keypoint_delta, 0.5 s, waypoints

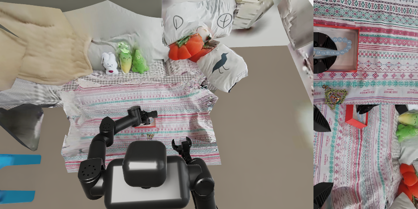R 180 1322 268, -16 54 82, 98 1 19, 94. L -66 1427 422, 25 97 2, 9 0 -100, 10. Camera 1486, 0 92 38, 100 0 0

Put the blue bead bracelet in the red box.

L499491500505498492504498507
